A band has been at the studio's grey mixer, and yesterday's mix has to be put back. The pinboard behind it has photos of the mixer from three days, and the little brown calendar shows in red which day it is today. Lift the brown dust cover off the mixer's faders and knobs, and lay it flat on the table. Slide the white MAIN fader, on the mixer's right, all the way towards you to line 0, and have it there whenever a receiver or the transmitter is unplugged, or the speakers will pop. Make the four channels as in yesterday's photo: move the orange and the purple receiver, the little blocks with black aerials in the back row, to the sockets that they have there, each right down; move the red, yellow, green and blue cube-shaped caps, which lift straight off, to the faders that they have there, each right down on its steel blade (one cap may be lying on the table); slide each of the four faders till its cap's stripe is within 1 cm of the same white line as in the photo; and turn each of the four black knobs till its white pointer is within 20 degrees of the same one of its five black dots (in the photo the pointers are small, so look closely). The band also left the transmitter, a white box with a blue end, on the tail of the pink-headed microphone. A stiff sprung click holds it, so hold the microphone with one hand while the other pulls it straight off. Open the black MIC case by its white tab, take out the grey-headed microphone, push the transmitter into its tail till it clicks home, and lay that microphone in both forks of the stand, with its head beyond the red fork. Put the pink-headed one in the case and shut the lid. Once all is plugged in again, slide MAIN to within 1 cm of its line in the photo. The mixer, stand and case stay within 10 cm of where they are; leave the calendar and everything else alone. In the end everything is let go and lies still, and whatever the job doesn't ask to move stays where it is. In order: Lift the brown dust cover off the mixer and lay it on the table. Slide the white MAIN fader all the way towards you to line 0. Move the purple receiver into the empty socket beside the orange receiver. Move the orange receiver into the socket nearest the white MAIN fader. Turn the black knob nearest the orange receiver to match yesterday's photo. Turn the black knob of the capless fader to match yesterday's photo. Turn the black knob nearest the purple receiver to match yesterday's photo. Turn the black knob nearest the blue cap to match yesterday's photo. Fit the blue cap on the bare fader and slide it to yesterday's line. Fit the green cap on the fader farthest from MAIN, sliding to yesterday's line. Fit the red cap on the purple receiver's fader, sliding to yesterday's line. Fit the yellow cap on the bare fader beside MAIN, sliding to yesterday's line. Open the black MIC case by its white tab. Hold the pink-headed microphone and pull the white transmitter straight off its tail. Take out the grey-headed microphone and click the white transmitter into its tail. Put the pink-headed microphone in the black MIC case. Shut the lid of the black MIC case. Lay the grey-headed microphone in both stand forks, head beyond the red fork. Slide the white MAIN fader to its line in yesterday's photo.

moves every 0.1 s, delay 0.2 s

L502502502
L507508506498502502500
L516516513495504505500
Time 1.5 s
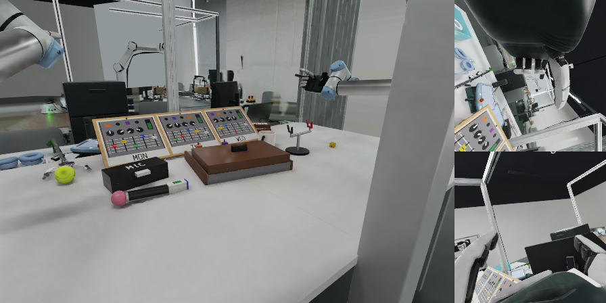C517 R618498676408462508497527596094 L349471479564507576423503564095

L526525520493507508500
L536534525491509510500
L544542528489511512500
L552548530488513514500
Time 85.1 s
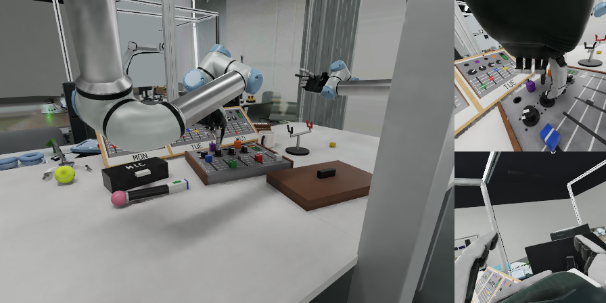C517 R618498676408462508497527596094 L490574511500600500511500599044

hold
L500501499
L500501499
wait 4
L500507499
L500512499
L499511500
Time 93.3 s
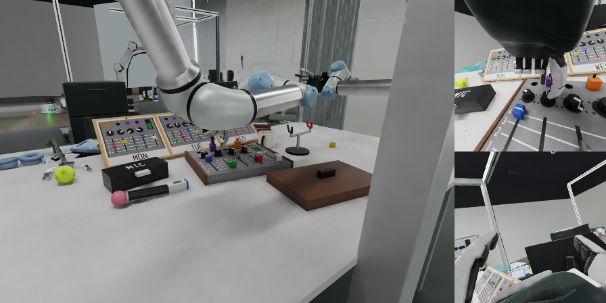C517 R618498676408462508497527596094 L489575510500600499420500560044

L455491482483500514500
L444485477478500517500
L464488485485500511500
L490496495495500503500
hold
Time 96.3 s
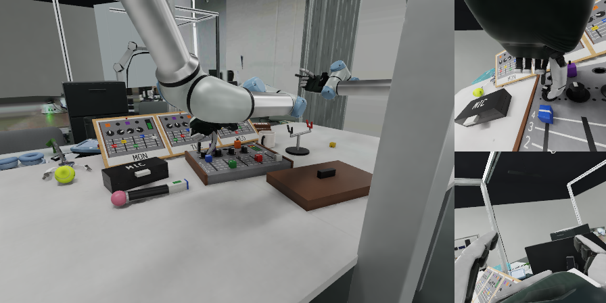C517 R618498676408462508497527596094 L475581504484596479420500560044

L501504500
L501503499
L502502499
L502500499500500500495
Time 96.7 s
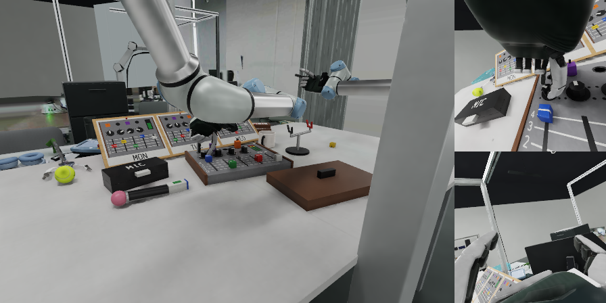C517 R618498676408462508497527596094 L475582504484596479420500560044

L501501499500500500495
L501501499500500500495
L501500500500500500495
L500500500500500500495
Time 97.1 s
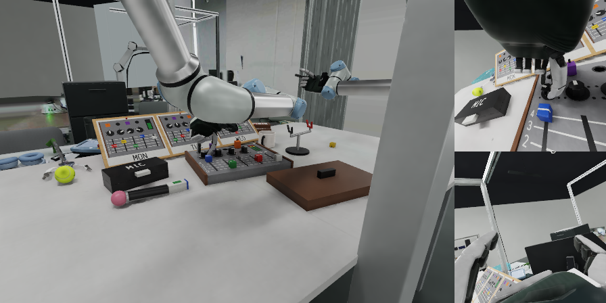C517 R618498676408462508497527596094 L475582504484596479420500560042

L500500500500500500495
L500500500500500500495
L500500500500500500495
L500500500500500500495
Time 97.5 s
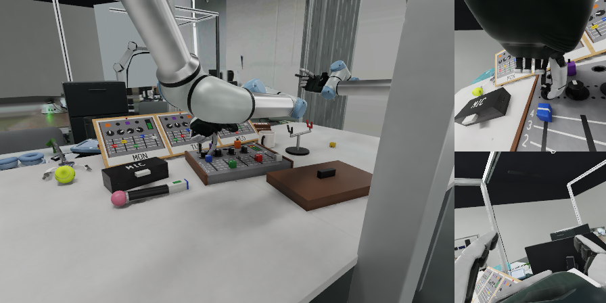C517 R618498676408462508497527596094 L475582504484596479420500560035

L500500500500500500495
L500500500500500500495
L500500500500500500495
L500500500500500500495
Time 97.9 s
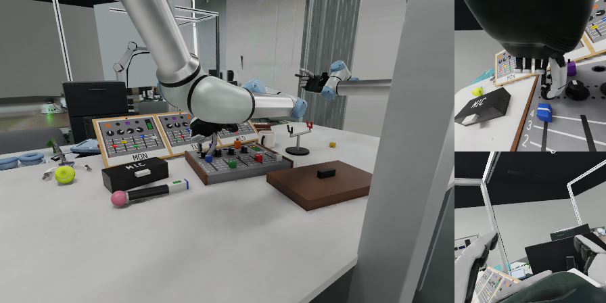C517 R618498676408462508497527596094 L475582504484596479420500560029

L500500500500500500495
L500500500500500500495
L500500500500500500508
L500500500500505500500
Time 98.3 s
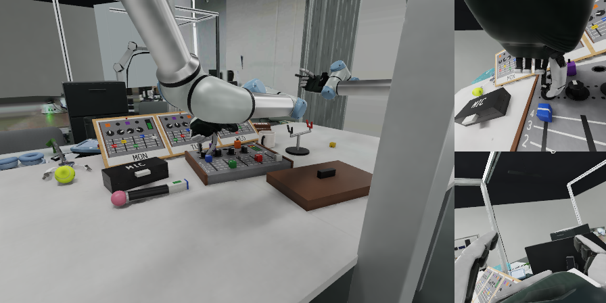C517 R618498676408462508497527596094 L475582504484596479420500560029

L500500500500509500500
L500500500500512500500
L500500500500512500500
L500500500500512500500
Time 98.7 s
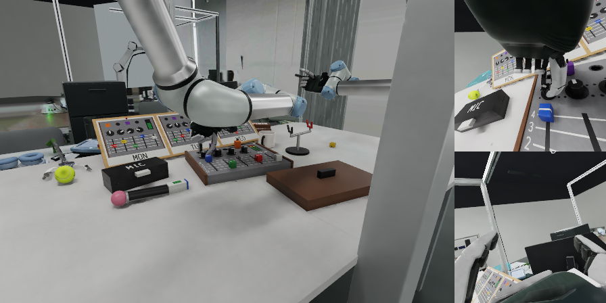C517 R618498676408462508497527596094 L475582504482596481427500568029

L500500500500512500500
L500500500500512500500
L500500500500512500500
L500500500500512500500
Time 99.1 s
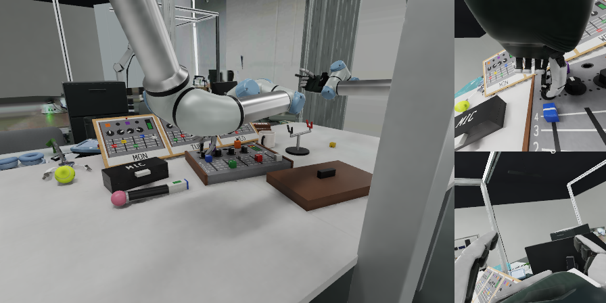C517 R618498676408462508497527596094 L475582504479596483438500579029

L499501500500512500500
L499501500501512500500
L499500500500512500500
L499500500500512500500
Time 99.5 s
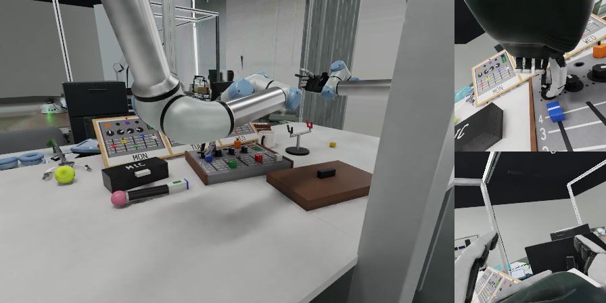C517 R618498676408462508497527596094 L475582504477596487449500586029

L499500500500512500500
L499501500500512500500
L499501500500512500500
L499500500500512500500
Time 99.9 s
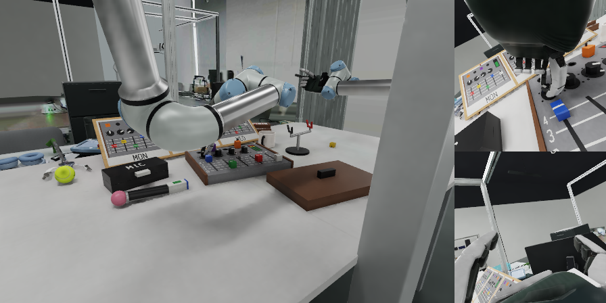C517 R618498676408462508497527596094 L475582504475596491465500594029

L499500500500512499500
L499500500500512499500
L499500500500512500500
L499501500500512500500
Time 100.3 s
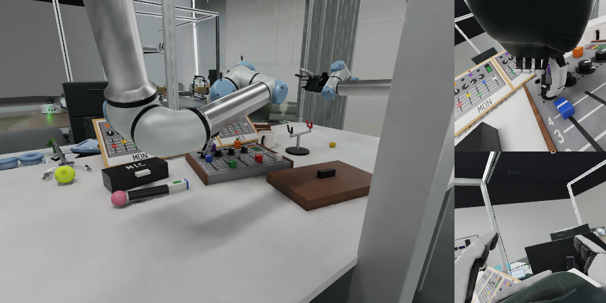C517 R618498676408462508497527596094 L475582504475597494478500598029

L499501500500512500500
L499500500500512500500
L499500500500512500500
L499500500500512500500
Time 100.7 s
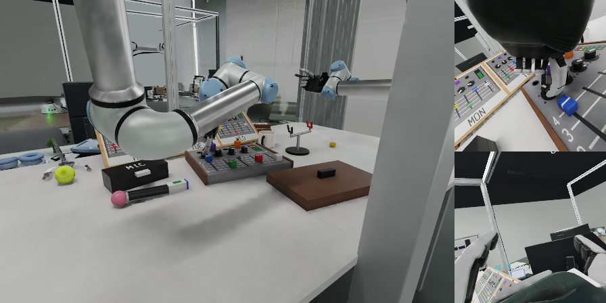C517 R618498676408462508497527596094 L475582504474597499496500600029

L499500500500512500500
L499500500500507500500
hold
hold
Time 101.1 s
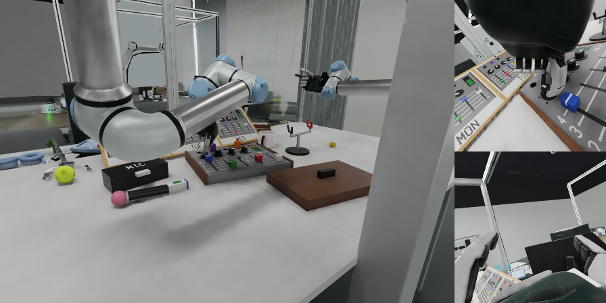C517 R618498676408462508497527596094 L475582504474597502508500600029

hold
L499501500500504500500
L499501500500509500500
L499500500500512500500
